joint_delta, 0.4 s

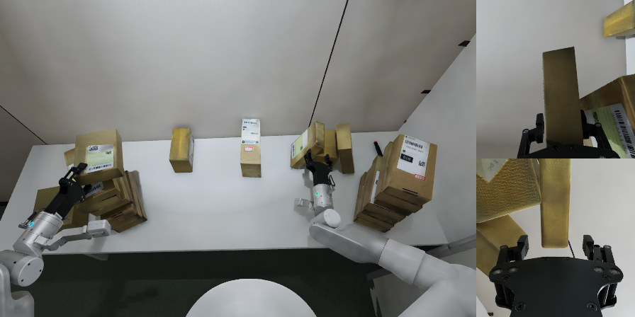R joints 72 54 -99 -104 -87 34 50, 604 -243 180, 99 -6 -13, 10 93 35, 65. L joints 51 60 -75 -117 2 -12 -38, 426 450 391, 96 -21 -18, -18 4 -98, 45. Camera 105 -3 1030, 50 5 -87, 2 -100 -4

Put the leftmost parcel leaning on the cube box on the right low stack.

R500500500500500500500499 L482472499504524514502455
